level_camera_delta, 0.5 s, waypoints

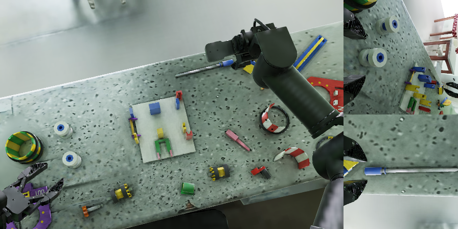R 205 948 508, -6 96 26, -23 -27 93, 31. L -351 954 130, 54 50 67, 78 0 -63, 63. Camera 1018, 0 95 31, 100 0 0

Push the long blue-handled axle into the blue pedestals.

R494552513499496497499 L500500500500500500499
